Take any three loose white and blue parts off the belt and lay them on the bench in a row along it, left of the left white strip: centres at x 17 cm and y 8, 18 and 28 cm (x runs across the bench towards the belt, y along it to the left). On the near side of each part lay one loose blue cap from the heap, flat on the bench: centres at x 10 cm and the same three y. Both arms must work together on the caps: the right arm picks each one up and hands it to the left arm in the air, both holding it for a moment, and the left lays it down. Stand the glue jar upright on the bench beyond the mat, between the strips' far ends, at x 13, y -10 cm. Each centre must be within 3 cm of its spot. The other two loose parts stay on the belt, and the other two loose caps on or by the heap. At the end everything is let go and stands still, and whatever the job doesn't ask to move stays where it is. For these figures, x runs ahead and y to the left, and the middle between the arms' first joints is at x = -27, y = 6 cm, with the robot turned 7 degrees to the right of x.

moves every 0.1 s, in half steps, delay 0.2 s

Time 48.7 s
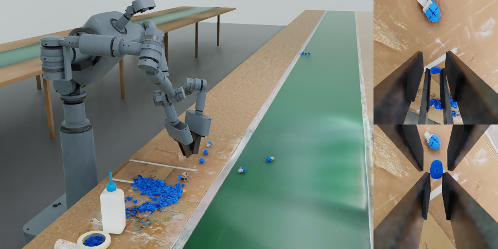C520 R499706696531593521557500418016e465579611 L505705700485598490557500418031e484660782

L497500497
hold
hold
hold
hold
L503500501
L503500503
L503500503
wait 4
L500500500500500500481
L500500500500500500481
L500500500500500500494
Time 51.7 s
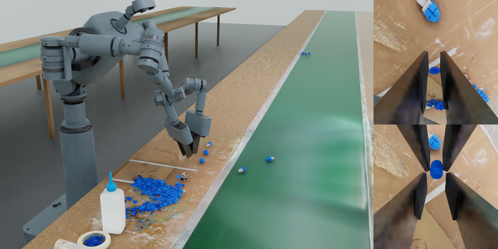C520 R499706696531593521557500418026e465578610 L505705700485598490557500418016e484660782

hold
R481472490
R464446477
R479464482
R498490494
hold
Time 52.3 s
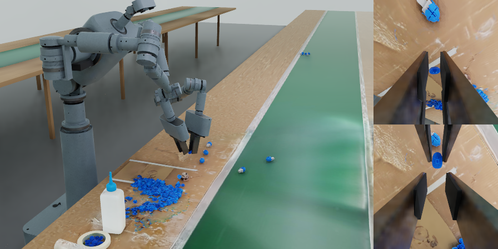C520 R495700693530593521557500418026e464574607 L505705700485598490557500418016e484660782

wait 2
R504506475499516504500e495510485
R504522413499552522500e480532446
R485538348499592543500e456554403
R448542317499614560500e435568381
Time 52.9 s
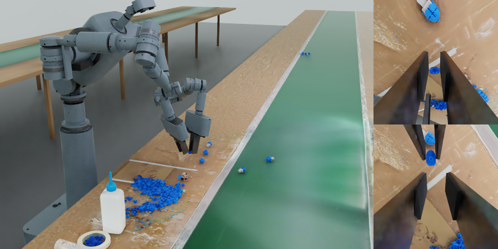C520 R496700688529594518547502412026e462575603 L505705700485598490557500418016e484660782

R414534329500612564500e421568382
R407522368502592557500e424554404
R435508422503558537500e446532439
R478502468501522515500e476512475
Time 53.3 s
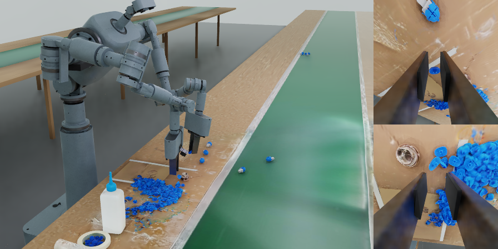C520 R479709648489599506461501408026e449587581 L505705700485598490557500418016e484660782

R498500494
hold
hold
hold
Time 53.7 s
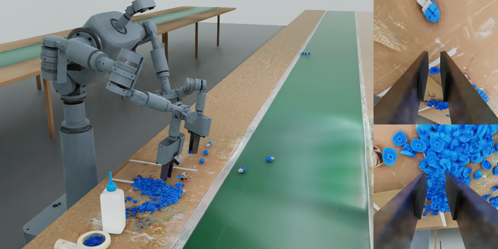C520 R476709644483598509451499413026e444590576 L505705700485598490557500418016e481662784

L493518515500486500500e478518515
L476552556500456500500e426558553
L459574592500438500500e385578581
L463558584501450502500e398560569
L477528542501478504500e452524531
L493508509
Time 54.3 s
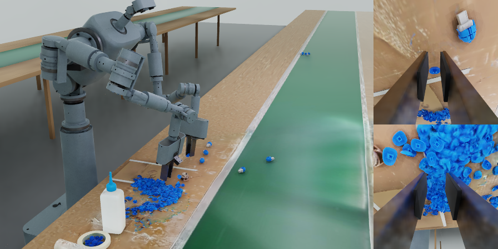C520 R476709644483598509451499413026e444590576 L500717715490599487582501443016e470671792

hold
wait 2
R501506502 L500502500
R501512502500498500500 L500504500
R503514501 L500506500e524498519
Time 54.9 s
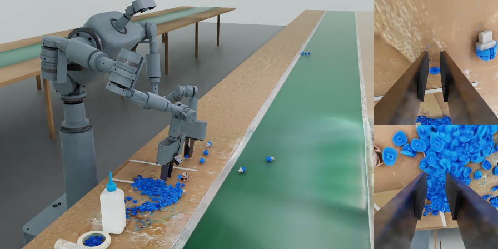C520 R476709644483598509451499413026e444591576 L500718716490599486584501446016e466673796

R503512501500498500500 L501506502e530498523
R501510502 L503506503
R501510502 L503504501
R503510501500498500500 L500504500
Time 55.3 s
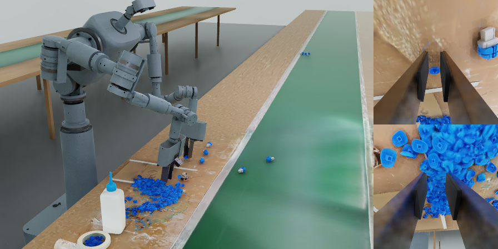C520 R477712645483598509452500412026e444593577 L499719716490598486584501446016e469673798

R502508499 Le520496514
R500506500 L501504502e523496517
R501506502 L503504503
R501506502
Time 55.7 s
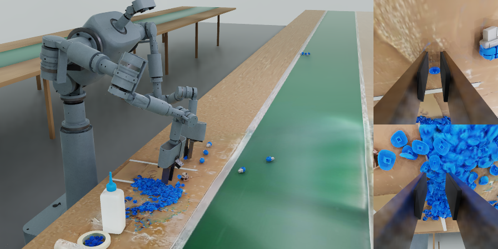C520 R477713645483598509453500412026e445594577 L499719716490598486584501446016e470672800

R500506500500498500500
R502504499 L500502500
R500504500 L500504500e512498510
R501506502 Le515498512
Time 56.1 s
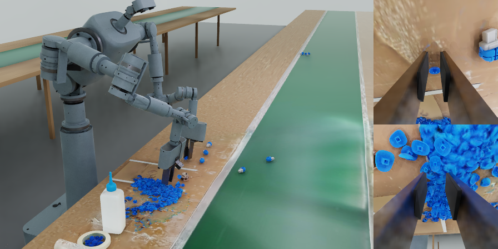C520 R477715645483598508454500411026e445595578 L499719716490598486584501446016e472672801

R501506502 L501502502
R500504500 L501502502
R500504500500498500500
R502504499 L500502500
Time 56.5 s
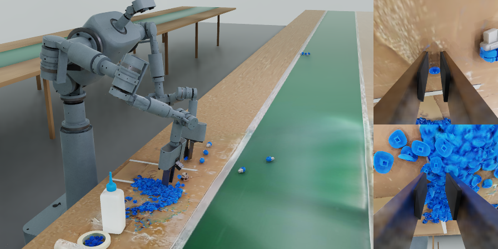C520 R477716646483598508454500411026e445595578 L499720716490598486584501446016e473672802

R502504499
R501504502 L500502500
R501504502
hold
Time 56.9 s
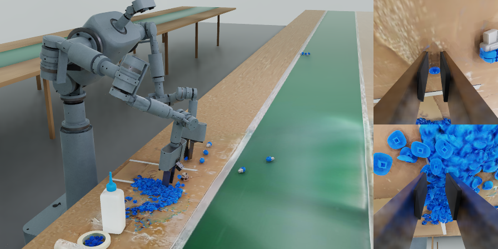C520 R478716645483598508455500411026e445596578 L499720716490598486584501446016e473672802

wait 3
R499502498
R499504498
R500504500
R500504500
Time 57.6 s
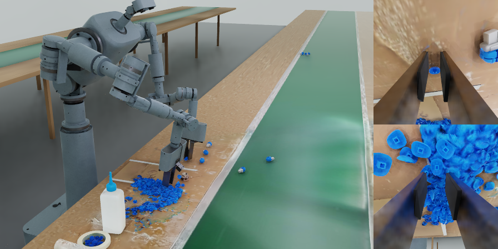C520 R478717646483598508455500411026e446596579 L500720716490598486584501446016e473672802

R502506499
R502506499
R499504498
R500504500
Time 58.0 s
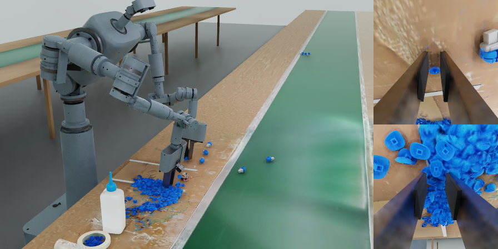C520 R478718645483598508455500411026e446597579 L500720716490598486584501446016e473672802

R500506500
R500506500
R500504500
R500504500
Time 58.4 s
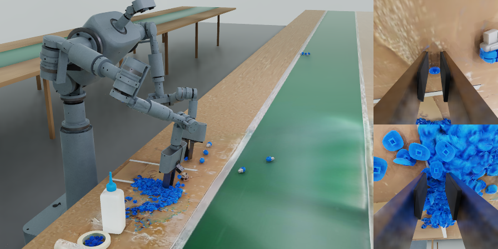C520 R478719645483598508455500411026e446597579 L500720716490598486584501446016e473672802

R500506500
R500500500
R500500500
R500500500
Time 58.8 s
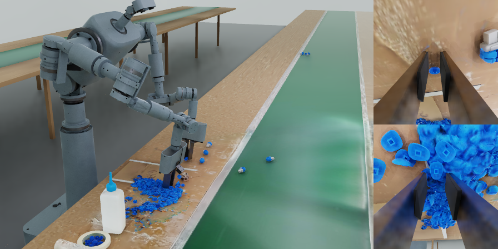C520 R478719645483598508455499411026e446598579 L500720716490598486584501446016e473672802

R499498498
R499496498
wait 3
R500500500500500500486 L500502500500500500514
R500500500500500500486 L500500500500500500514
R500500500500500500494 L500500500500500500505
hold
hold
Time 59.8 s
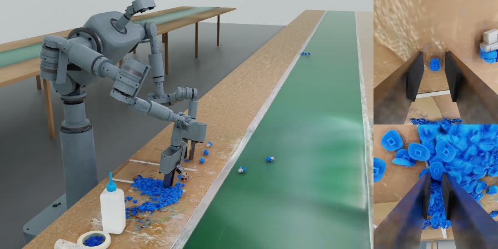C520 R478719645483598508455499411015e446597579 L500720716490598486584500446030e473672802

hold
R500470500500500500506 L500470500
R500440500 L500440500
R513430523 L504438482
R520430544 L504444464
R513460529 L503470478
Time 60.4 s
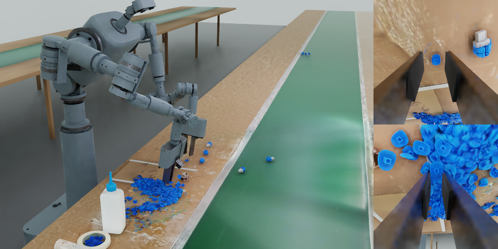C520 R478710646482598508455499411015e446593579 L500712716490599487584501446030e475671799

R505490509 L502492493
hold
hold
hold
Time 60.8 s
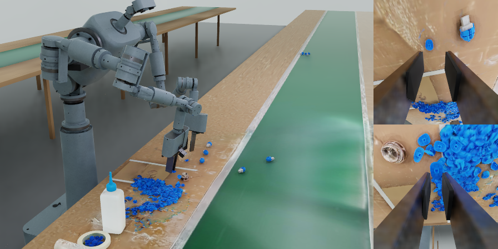C520 R480704651483598509455500411015e448589580 L500707711490598485584500446030e477668794

L505500496500506500500e504496494
L515498484501518497500e514488480
L528494471501530497500e523478464
L536490464500538500500e530470453
L535486462500538500500e530466453
L527488469500534500500e526470461
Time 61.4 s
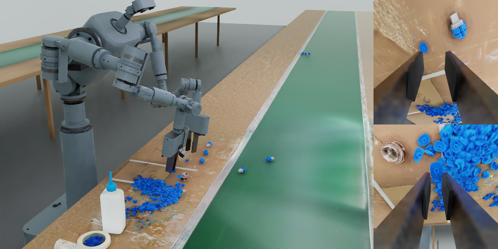C520 R480704651483598509455500411015e448589580 L505707708488599489570501429030e480665789

L516490479498522501500e514480476
L507494491498506501500e505492490
hold
hold
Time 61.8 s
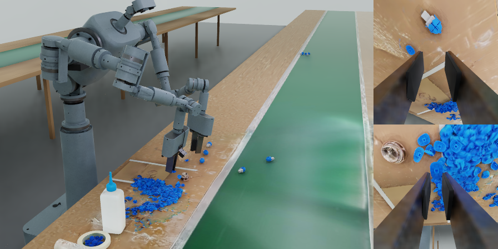C520 R480704651483598509455500411015e448589580 L509705703486599491557501418030e484661783

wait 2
R509504507500494494500e505498507
R532514529499474481500e520492527
R556518560498448467500e538486552
R570516593498428454500e550480571
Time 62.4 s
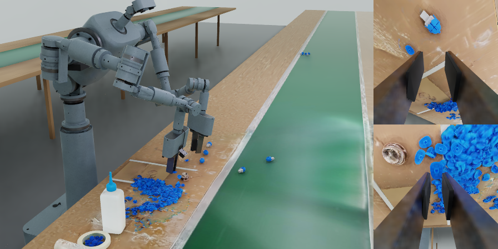C520 R482705652487599507459501409015e450589582 L509705703486599491557500418030e484661783

R566506623501416451500e552476583
R552498641502410452500e549474588
R529490643501414457500e542476585
R508488621503430467500e530480570
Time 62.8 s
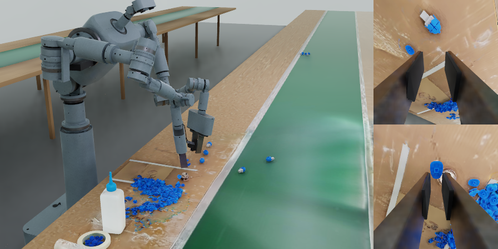C520 R498708678521597511524506403015e460584598 L509705703486599491557500418030e484661783

R498492575501456480500e516486543
R495498527500486494500e506496517
R498500505
hold
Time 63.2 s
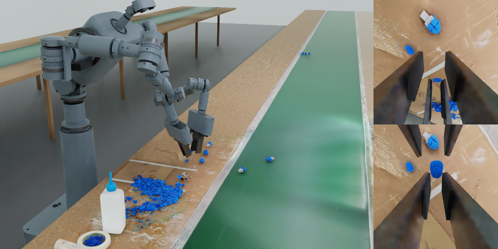C520 R499706696531593521556500417015e464581609 L509705703486599491557500418030e484661783

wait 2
L497500497
L494500496
L494500496
L494500496
